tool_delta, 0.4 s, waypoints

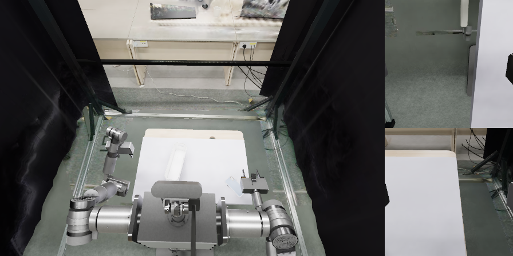R 388 1283 518, 2 34 94, 100 -1 -2, 80. L -436 1277 620, 1 100 -2, 100 -1 -4, 80. Camera 1419, 1 83 55, 100 -1 0

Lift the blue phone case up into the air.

R507492536501481489500
